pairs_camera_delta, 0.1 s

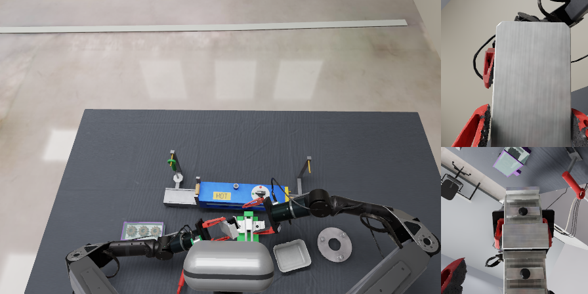R 101 241 970, -85 32 41, 36 93 3, 90. L 13 274 980, 90 -36 -24, 38 93 4, 50. Camera 1261, -2 -48 -88

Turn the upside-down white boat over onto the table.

R: position x=-4 y=+2 z=+1 rotation rx=+0.5 ry=-0.3 rz=-0.4 grip=-8 | L: position x=+0 y=+0 z=+0 grip=-41
